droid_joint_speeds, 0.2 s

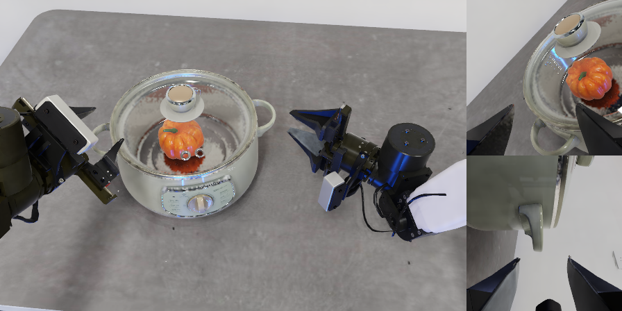R joints 19 118 46 74 -38 -90, 425 -48 123, 56 83 -2, 1 2 100, 40. L joints -8 53 29 3 9 42, 328 233 192, 88 -28 -38, -46 -69 -56, 55. Camera -40 16 623, 61 5 -79, 8 -100 0

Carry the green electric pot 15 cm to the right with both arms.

[0.00, 0.00, 0.00, 0.00, 0.00, 0.00, 0.55, 0.69, -0.26, -0.46, 0.36, 0.74, 0.78, 0.39]
